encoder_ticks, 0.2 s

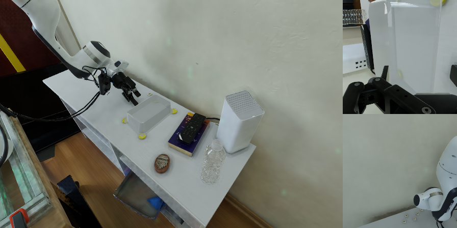R joints 48 65 -28 -103 -36 126 60, 522 -3 48, 3 -88 -48, 2 48 -88, 88. Camera 191 -573 577, 50 51 -70, 70 -72 -3
2594,2785,1730,876,1634,3483,2736,88

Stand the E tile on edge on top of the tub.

2608,2681,1668,737,1564,3744,2831,88
